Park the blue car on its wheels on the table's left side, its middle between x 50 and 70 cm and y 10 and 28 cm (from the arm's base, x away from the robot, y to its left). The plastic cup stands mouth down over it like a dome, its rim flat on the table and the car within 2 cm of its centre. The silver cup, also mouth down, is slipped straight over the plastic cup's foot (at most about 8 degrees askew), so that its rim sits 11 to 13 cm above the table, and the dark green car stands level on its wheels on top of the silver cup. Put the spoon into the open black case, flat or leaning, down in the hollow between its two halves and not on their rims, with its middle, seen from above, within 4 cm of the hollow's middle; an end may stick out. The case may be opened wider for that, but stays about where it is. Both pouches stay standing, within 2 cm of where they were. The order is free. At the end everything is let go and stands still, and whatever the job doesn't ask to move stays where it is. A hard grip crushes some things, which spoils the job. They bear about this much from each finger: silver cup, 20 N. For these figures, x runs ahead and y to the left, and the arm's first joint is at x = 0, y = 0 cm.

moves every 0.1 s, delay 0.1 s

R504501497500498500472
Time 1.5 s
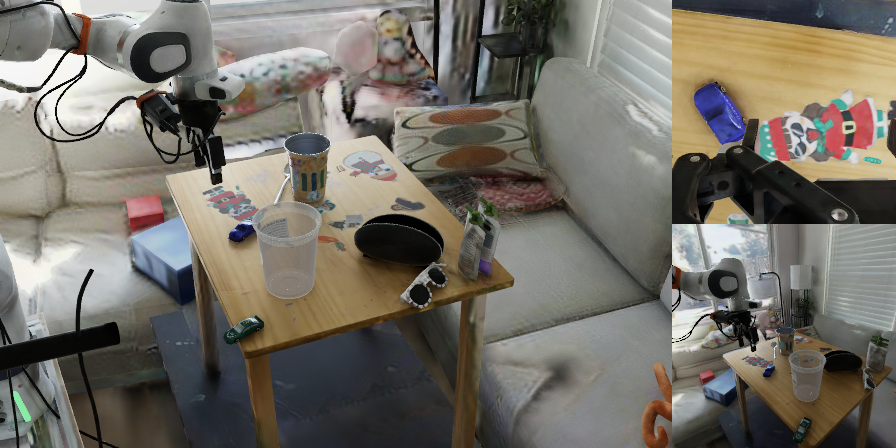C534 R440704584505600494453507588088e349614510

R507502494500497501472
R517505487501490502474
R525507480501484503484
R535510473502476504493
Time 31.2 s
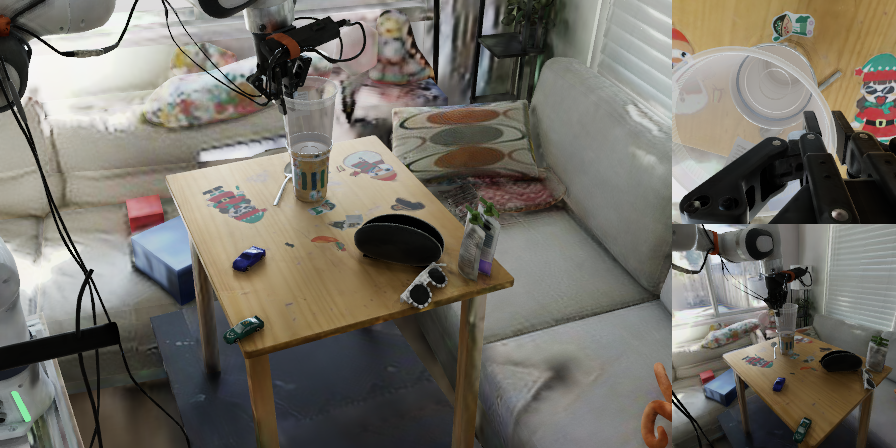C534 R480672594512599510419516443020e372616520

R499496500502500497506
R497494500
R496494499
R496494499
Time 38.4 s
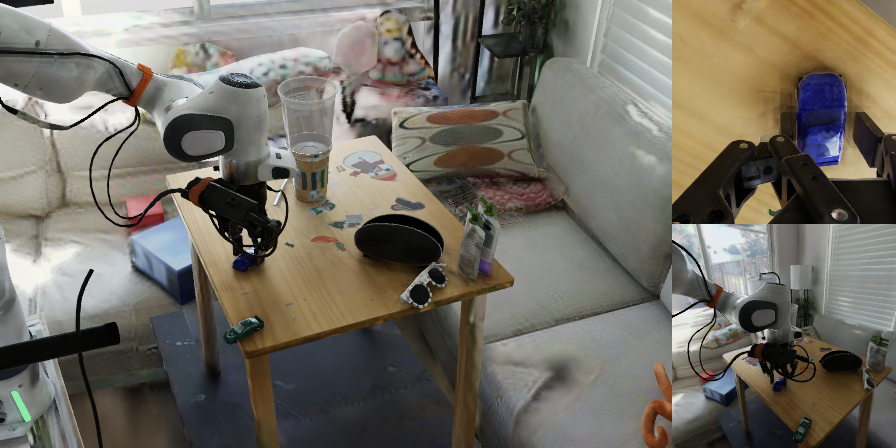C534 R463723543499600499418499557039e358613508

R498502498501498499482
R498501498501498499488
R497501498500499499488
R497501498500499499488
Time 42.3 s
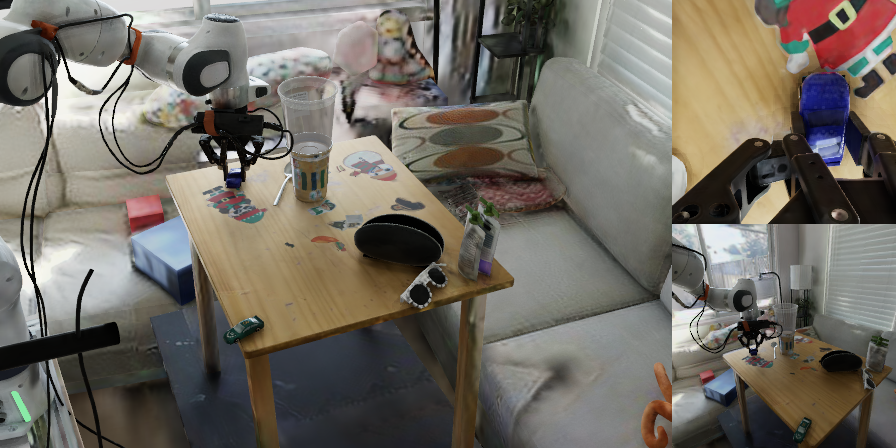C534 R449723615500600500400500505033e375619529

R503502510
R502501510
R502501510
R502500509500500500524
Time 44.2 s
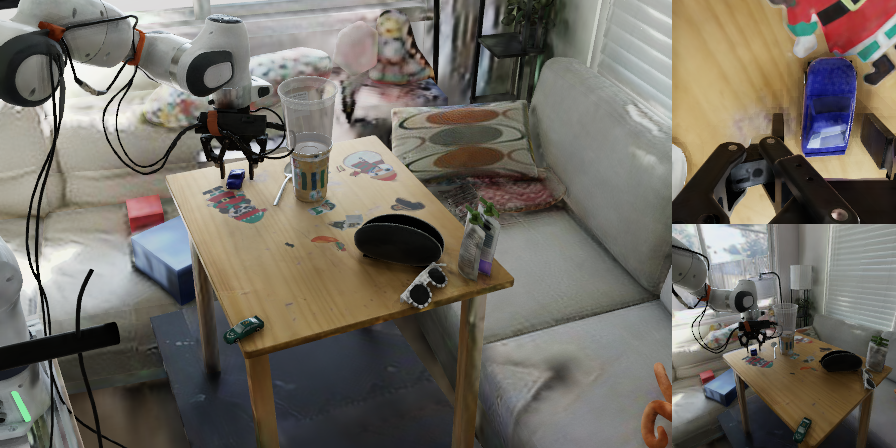C534 R450724618500600500400500505058e377620531

R499499499
R498499499
R498499499
R498499499
R498499499
R498499498
R498499498
R498499499
hold
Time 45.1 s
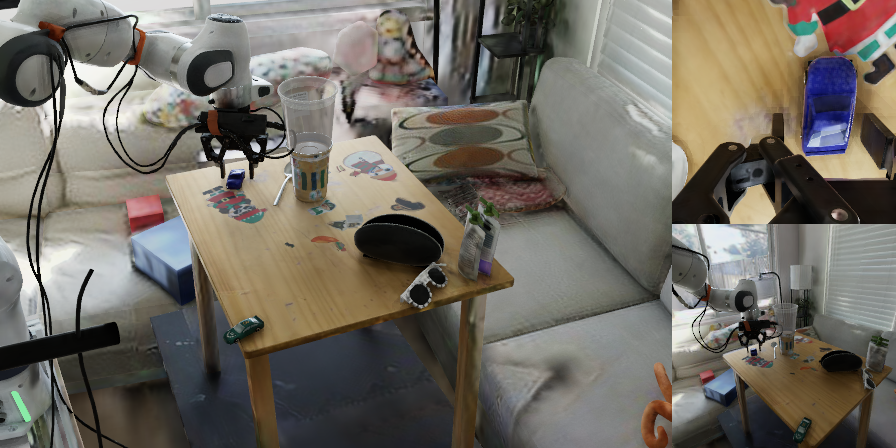C534 R450724618500600500400500505058e377620531

R499493499
R499487499
R500480499498498497530
R501474499496495495530
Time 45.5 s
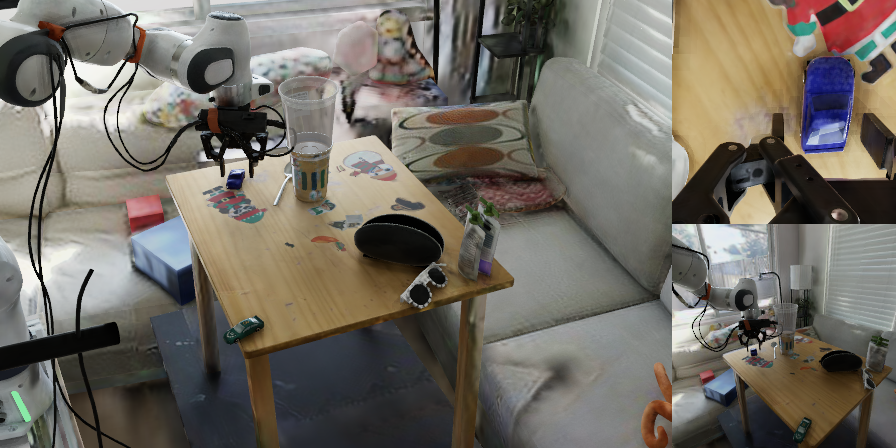C534 R450722618500600500400500504059e377620531

R506472496490488487528
R510472494486482482519
R515475492479476477510
R517478492474472474500
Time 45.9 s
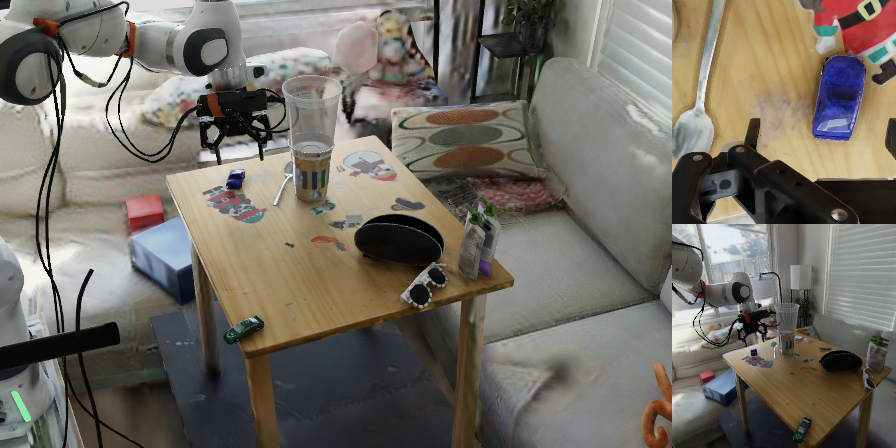C534 R453715618513599490401512490087e375619531

R520482492469470474500
R521485493466470475500
R523488495462472478500
R524490496459473480500
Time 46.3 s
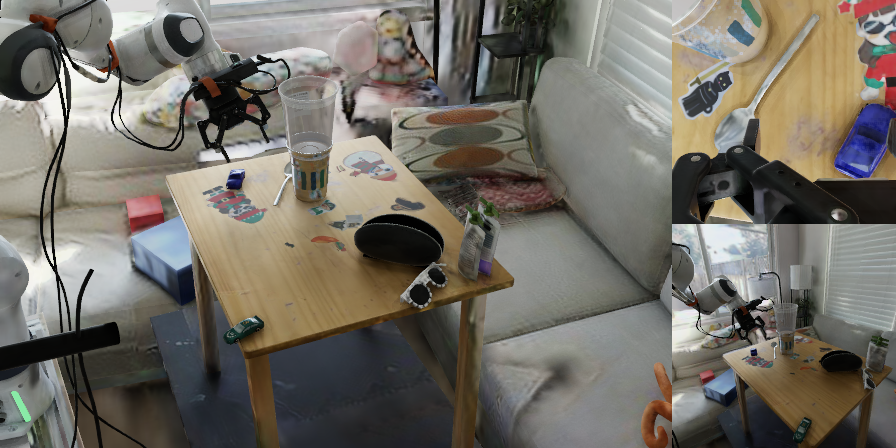C534 R459708614546583469416530456088e373620535

R526492497457476482500
R527493498455479484500
R526494498459484487500
R524494499463488490500
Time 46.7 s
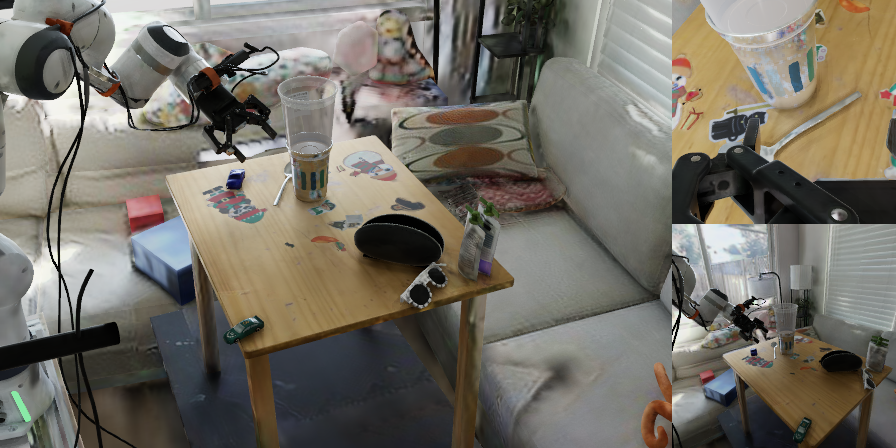C534 R467704612573548451437517424088e376625543

R520496499472492494500
R517496499480495496500
R511497499488497499500
R506498500492498500500
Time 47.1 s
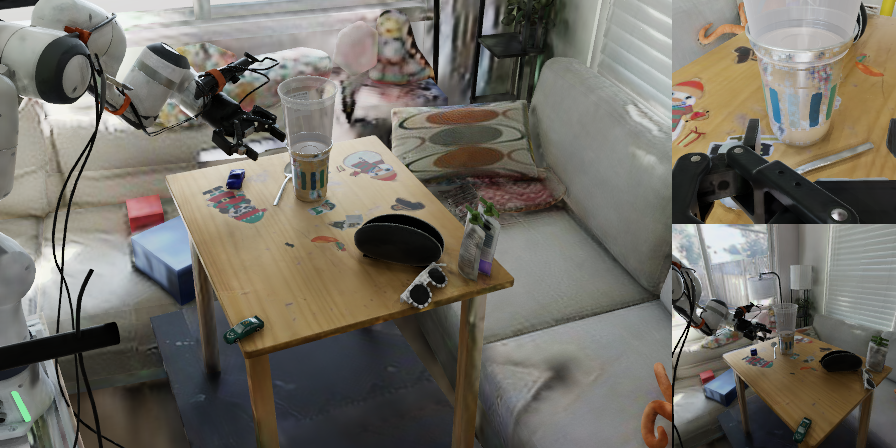C534 R472703612579531447443505418088e378628549

R502498500495498501500
R500499500496499502500
R500501500497499502500
R500501499497499502500
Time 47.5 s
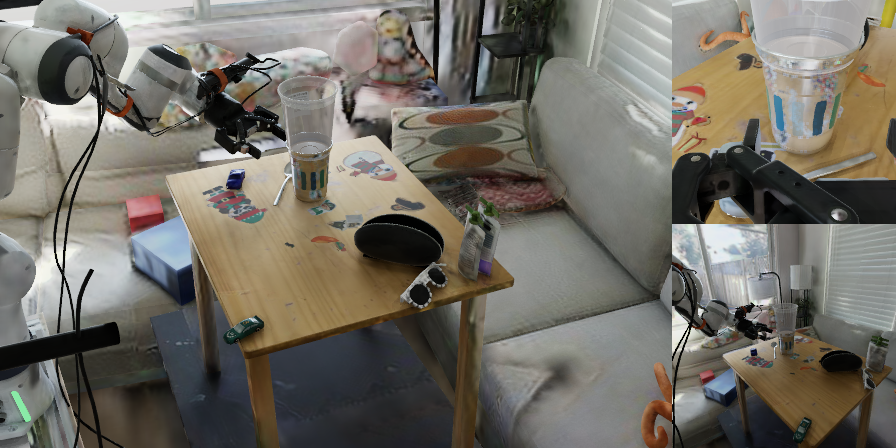C534 R473702612579529446443503418088e379629550

R500502499497499502500
R500502499497499502500
R500502499497499502500
R500502499497499502500
R500502499497499502500
R500502499
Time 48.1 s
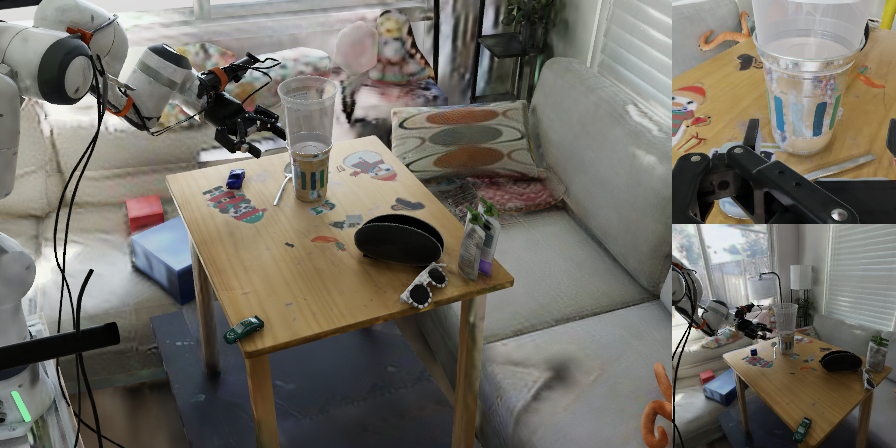C534 R473702612579529446444501417088e379629550

R499503499
R499503499
R499502499
R499502499
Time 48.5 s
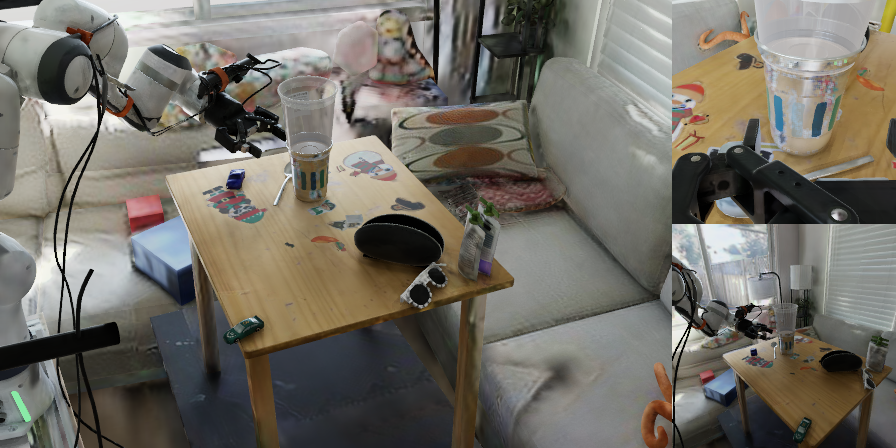C534 R473702612579529446444499417088e379629550

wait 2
R507506496
R514510494
R521514492
R525517492
R526517493
R526515493
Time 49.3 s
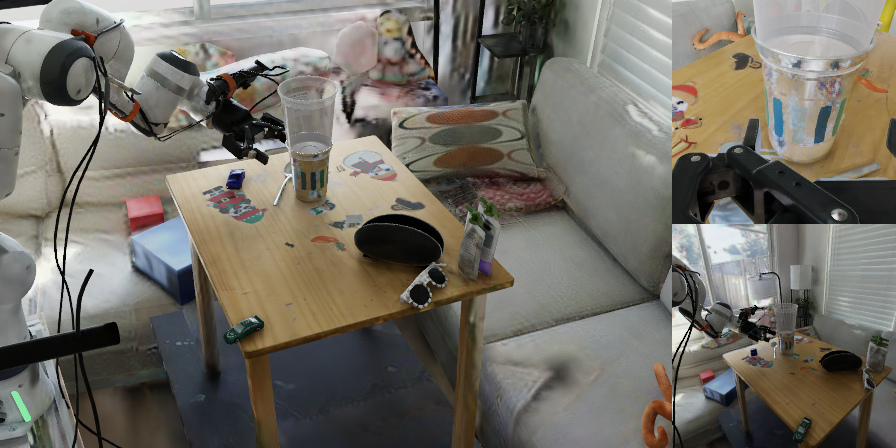C534 R478705609579528445443498418088e380630551

R524512492
R522510492503499500500
R520509492503499500500
R519508493503498499500
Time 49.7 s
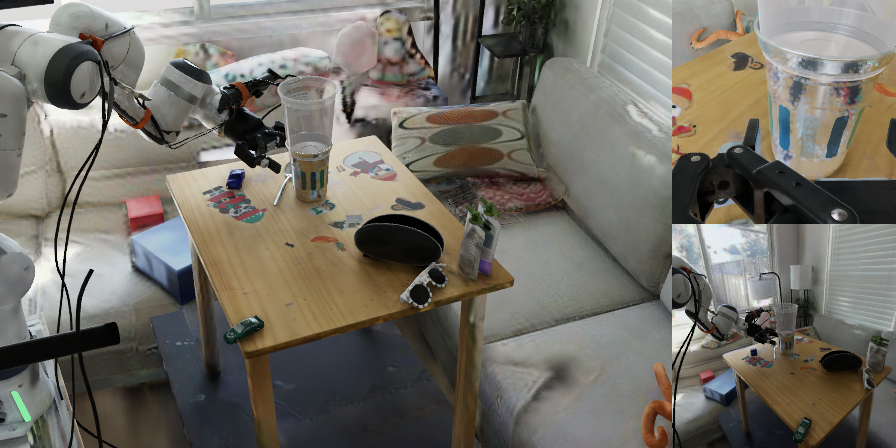C534 R484708606578528445443497418088e383631551

R517508493503498499500
R515508493503498499500
R513509493503499500500
R511508492503499500500
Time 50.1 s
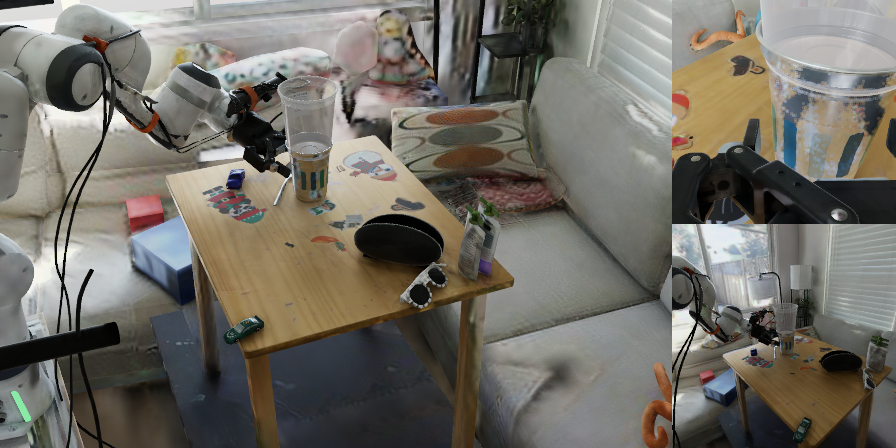C534 R489709604578528445443498418088e384632550

R509508493503498500500
R508507493503498499500
R506506494503498499500
R504506495503498499500
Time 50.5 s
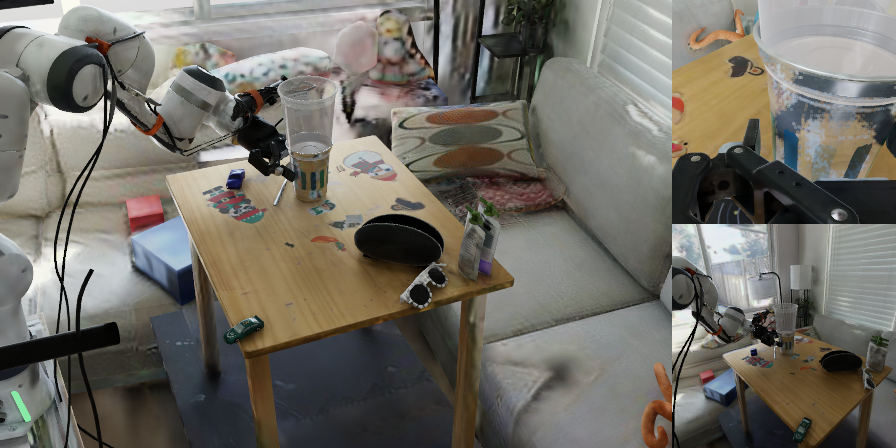C534 R491710602578528445443497418088e385632550

R502505496503498499500
R501504497503498499500
R501504498503498499500
R501504498503499499500
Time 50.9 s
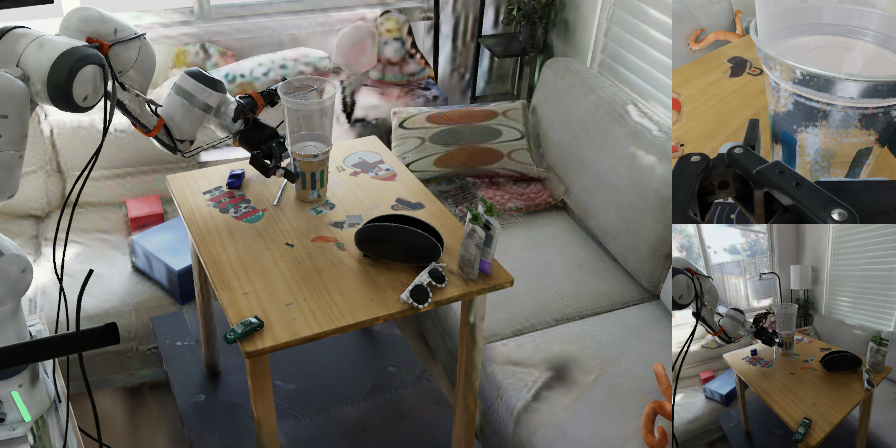C534 R492711601578528445443497418088e385632550

R501503498503499499500
R501503498503499499500
R501503498503499499495
R501503498503499499495
R501503498503499499500
R501503498503498500500
R501502498
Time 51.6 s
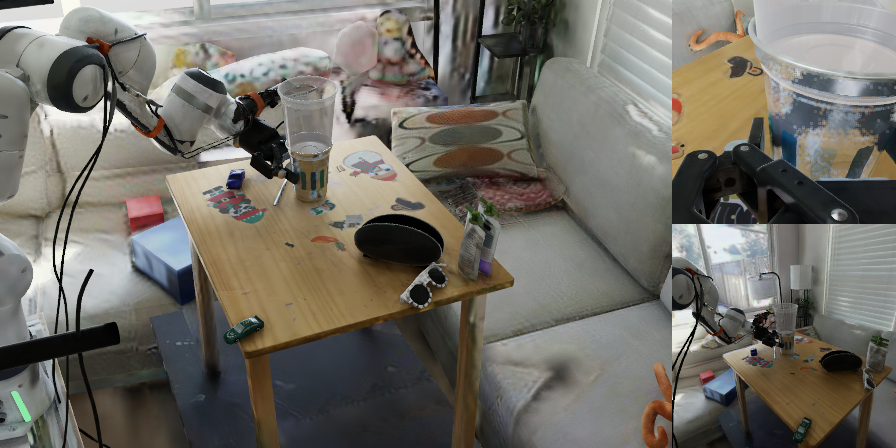C534 R492711601579528445443498418083e386632550

R499500499
R498498499
R497497500
R497497500
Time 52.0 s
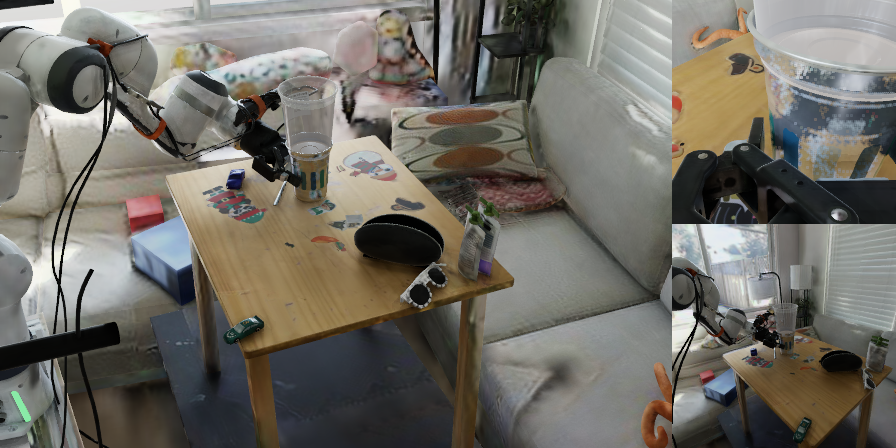C534 R493712601579529446444499417083e386632549

R497497500
R497497500
R497497499
R498497499
R499498498
hold
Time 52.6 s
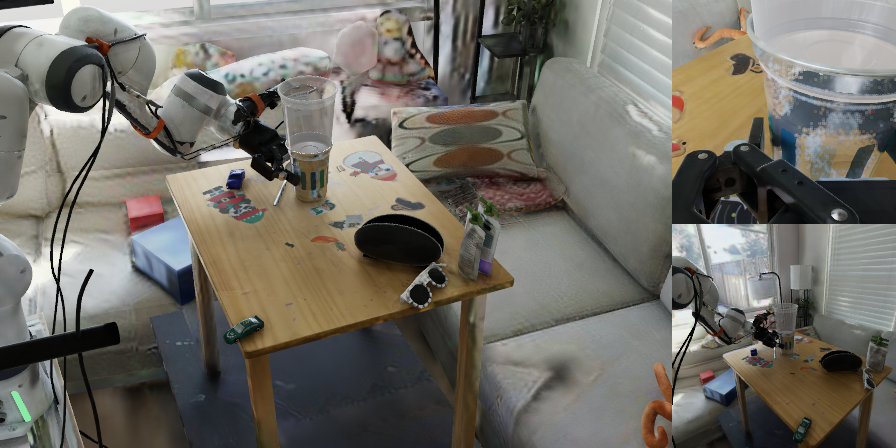C534 R492712601579529447444500417083e385631549

hold
hold
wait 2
R500500500500500500495
R500500500500500500495
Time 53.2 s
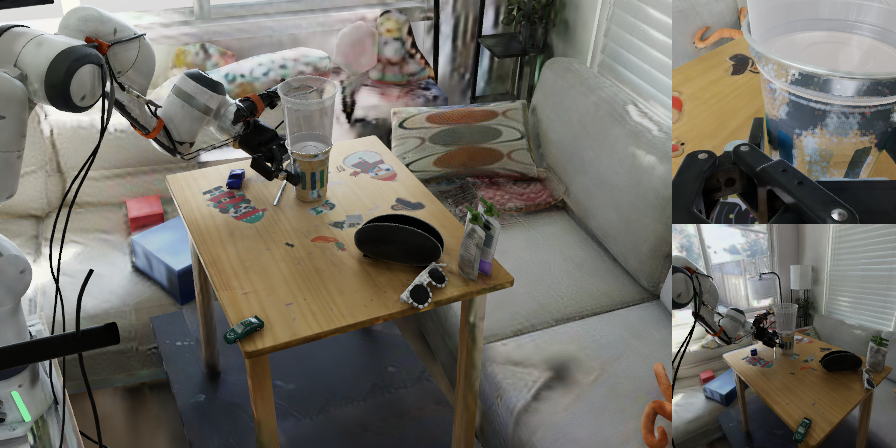C534 R492712601579529447444500417082e385631548

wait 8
R500498500
R500495500
R500493500
R500491500
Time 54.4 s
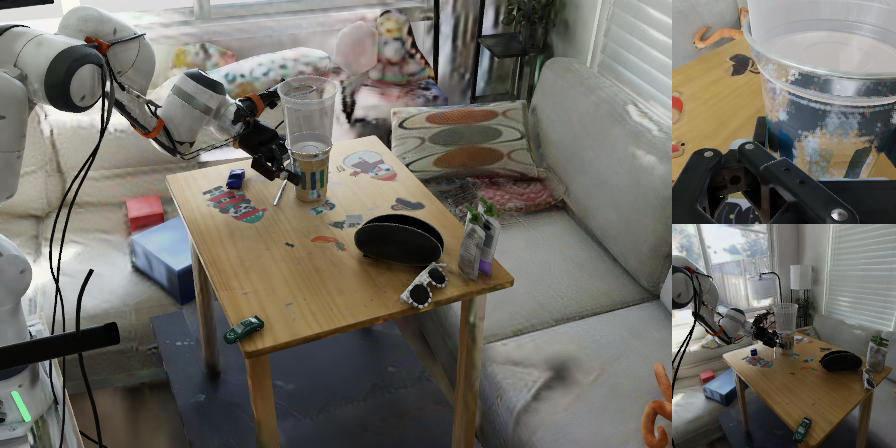C534 R492711601579529447444500417078e385631548

R500493500
R500495500
R499497500
R499498500
